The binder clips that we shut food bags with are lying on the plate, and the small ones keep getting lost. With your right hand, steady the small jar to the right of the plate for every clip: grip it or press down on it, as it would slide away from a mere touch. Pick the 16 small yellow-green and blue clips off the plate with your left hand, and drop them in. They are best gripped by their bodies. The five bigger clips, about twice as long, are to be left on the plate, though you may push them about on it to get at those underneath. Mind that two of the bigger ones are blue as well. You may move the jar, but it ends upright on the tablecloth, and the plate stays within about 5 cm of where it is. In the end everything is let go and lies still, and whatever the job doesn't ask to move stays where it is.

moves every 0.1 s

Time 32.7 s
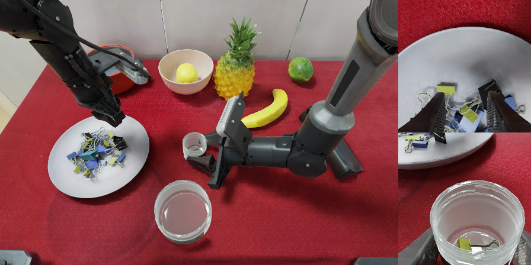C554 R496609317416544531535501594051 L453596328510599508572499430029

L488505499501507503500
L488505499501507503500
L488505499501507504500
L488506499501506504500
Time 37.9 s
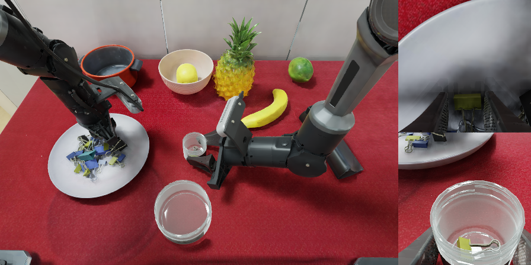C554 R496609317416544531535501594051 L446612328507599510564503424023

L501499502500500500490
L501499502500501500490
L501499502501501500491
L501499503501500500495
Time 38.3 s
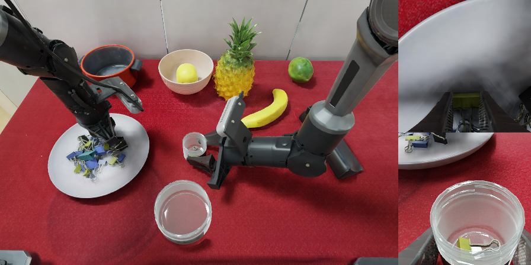C554 R496609317416544531535501594051 L446612328507599509564503424018

L501499503501500500495
L499486500500500500495
L498472499500500500505
L515458497500497498500
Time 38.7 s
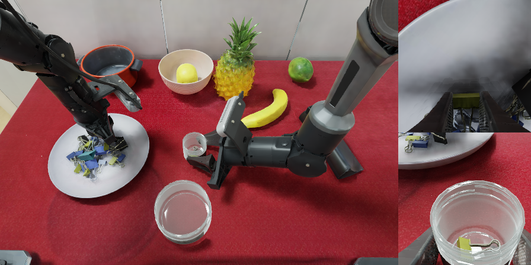C554 R496609317416544531535501594051 L446608327507599508565502424018

L532450497499493495500
L543459496498490493500
L546471494497489491500
L546480493496488491500
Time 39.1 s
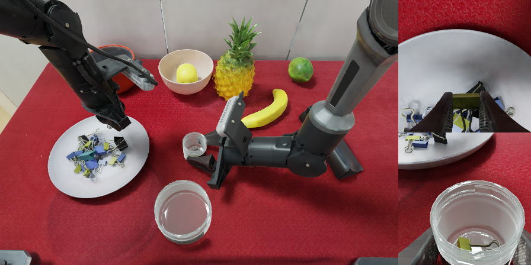C554 R496609317416544531535501594051 L458598325512599505571495430018

L534485496498491493500
L535488497498491493500
L538491495497490492500
L545492494496489491500
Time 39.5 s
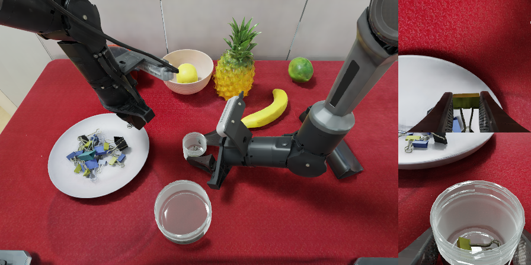C554 R496609317416544531535501594051 L470595323518598504577488438018

L535494496497491493500
L535496495496491494500
L539498495495490493500
L543499494495490492500
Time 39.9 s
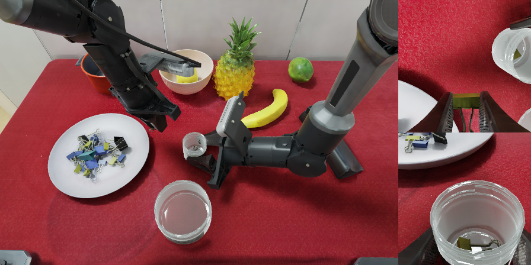C554 R496609317416544531535501594051 L481596321524597501582480446018

L535498495496492493500
L530500497497493494500
L526501499498494495500
L525502500499494496500
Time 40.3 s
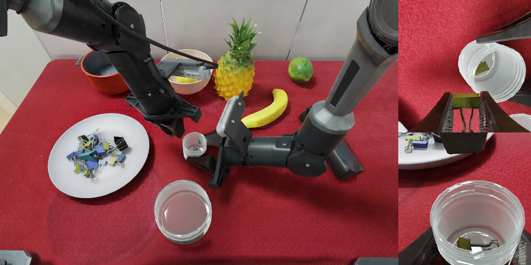C554 R496609317416544531535501594051 L489598318528596497585474453018

L523501501500495496500
L520499502500495496500
L518498503501496496500
L516497503501496496500
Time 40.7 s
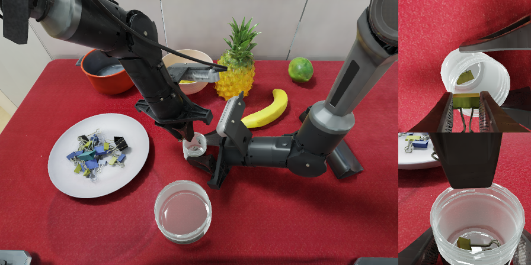C554 R496609317416544531535501594051 L493599318530595496586472457018

L515497503501497496500
L515497503501497496500
L515497503501497496500
L513497504501498497500
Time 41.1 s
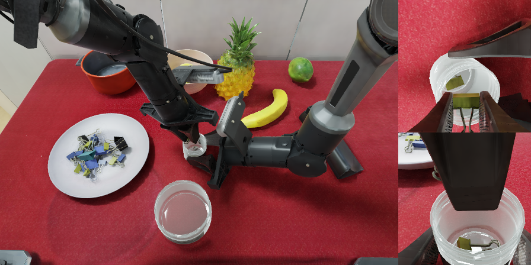C554 R496609317416544531535501594051 L496600317531595496586470459018

L510496504502498497500
L507495504502499498500
L506494504502499498500
L506494504
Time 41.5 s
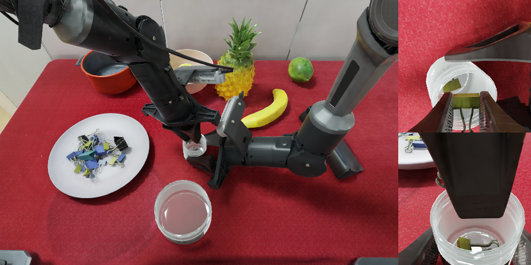C554 R496609317416544531535501594051 L497600317532595496586469460018

L506494504
L505495503
L503496502
L502497502
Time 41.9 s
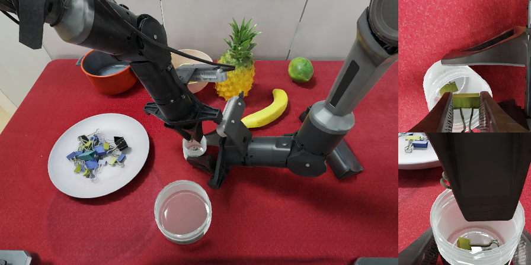C554 R496609317416544531535501594051 L498600318533594497586469460018

L501497502
L501497501
L501498501
hold
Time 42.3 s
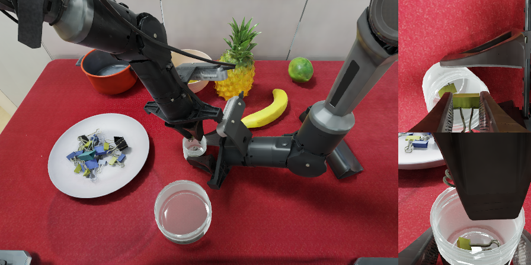C554 R496609317416544531535501594051 L498599318533594497586469460018

hold
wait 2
L500500500500500500514
L500500500500500500513
L500500500500500500507
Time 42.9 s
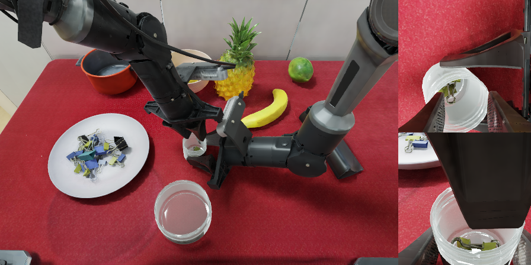C554 R496609317416544531535501594051 L499599318533594497586469460030

hold
hold
hold
L485496498500498501500
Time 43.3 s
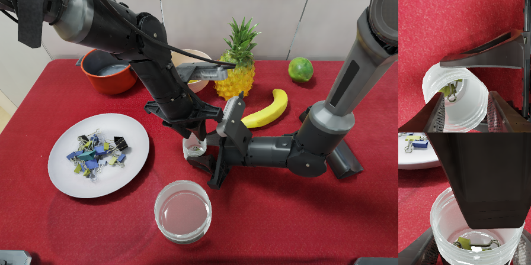C554 R496609317416544531535501594051 L498599318533594498586469460030

L471492496500496502500
L462491494499496504500
L455494494499494505500
L452497493498494506500
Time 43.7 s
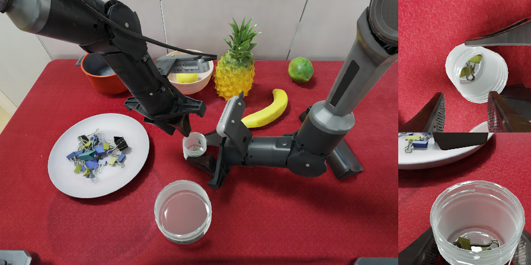C554 R496609317416544531535501594051 L489594317532595501589470465030

L452499491498494507500
L451500491498494507500
L450500490498494507500
L452501489497494507500
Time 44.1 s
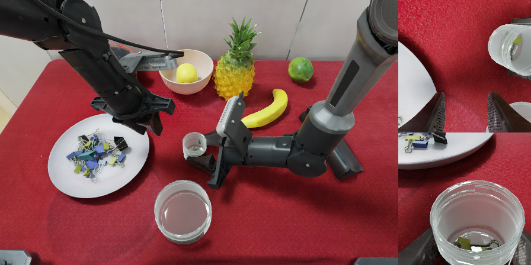C554 R496609317416544531535501594051 L475592317528596504593475472030

L452502489497494507500
L451503488497494507500
L451504488497494507500
L451505488498494507500
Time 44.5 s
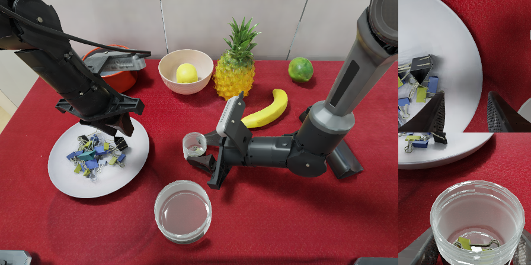C554 R496609317416544531535501594051 L463591315523597506595479478030

L452506488498494507500
L455507488498494506500
L467506489497497505500
L472508490498498504500
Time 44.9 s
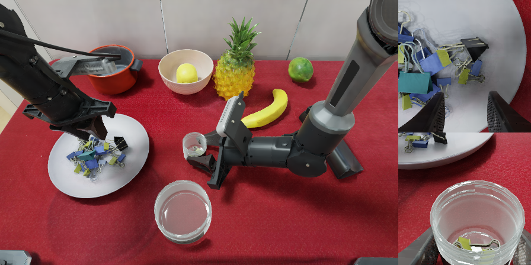C554 R496609317416544531535501594051 L449592313517598507598484487030

L475508491498498504500
L476509491498498504500
L479508493498499504500
L482507493499500503500
